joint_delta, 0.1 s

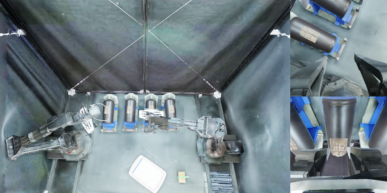R joints -13 17 -3 -36 73 -88, 217 -44 175, 57 -2 -82, 4 100 0, 35. L joints 29 -49 41 1 66 -2, 106 279 255, 27 -45 -85, -87 -48 -1, 47. Camera -227 -1 1260, 45 0 -89, 2 -100 1

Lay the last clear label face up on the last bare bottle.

R499512489502504494496 L352509493546470446501
